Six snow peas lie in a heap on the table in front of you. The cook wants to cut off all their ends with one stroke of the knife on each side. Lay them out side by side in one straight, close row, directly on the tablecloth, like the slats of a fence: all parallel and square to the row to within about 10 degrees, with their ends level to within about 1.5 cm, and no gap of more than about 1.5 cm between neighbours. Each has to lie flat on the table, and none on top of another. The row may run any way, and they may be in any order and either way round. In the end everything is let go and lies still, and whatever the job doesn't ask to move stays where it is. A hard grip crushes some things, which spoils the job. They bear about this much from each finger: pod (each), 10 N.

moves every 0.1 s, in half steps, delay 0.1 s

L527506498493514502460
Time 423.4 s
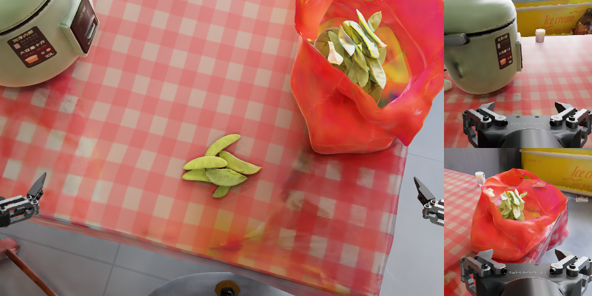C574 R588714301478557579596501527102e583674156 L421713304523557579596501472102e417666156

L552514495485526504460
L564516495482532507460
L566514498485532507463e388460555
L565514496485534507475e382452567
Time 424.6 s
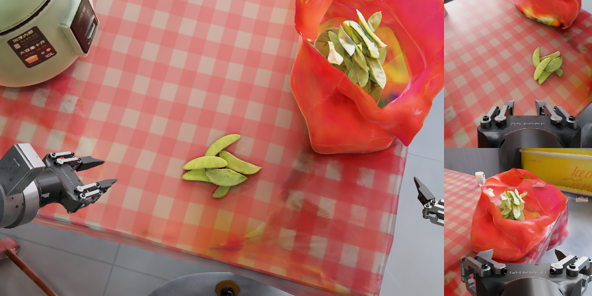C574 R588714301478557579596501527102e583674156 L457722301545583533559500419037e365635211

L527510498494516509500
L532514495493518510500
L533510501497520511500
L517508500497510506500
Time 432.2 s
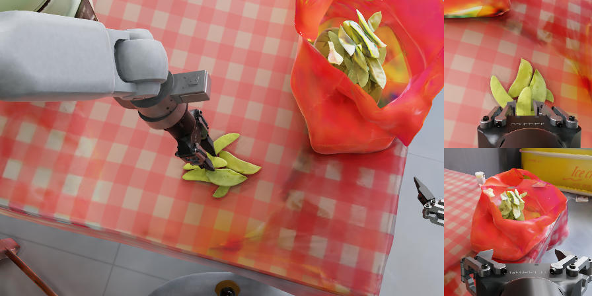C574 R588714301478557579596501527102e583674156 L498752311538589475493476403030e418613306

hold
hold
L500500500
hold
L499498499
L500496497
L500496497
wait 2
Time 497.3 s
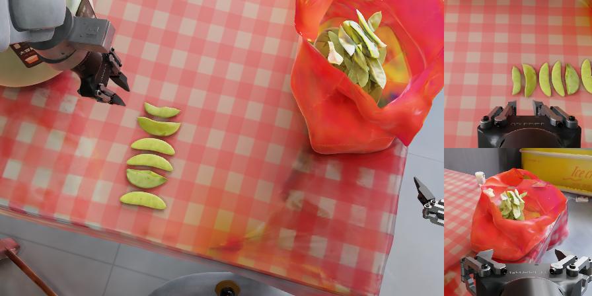C574 R588714301478557579596501527102e583674156 L458734337528596493478500402028e408590294

hold
hold
hold
hold
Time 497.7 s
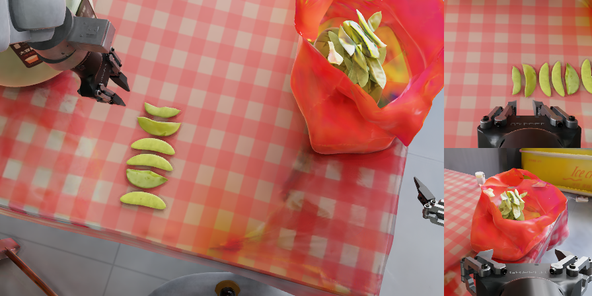C574 R588714301478557579596501527102e583674156 L458733337528596493478500402028e408590294

done
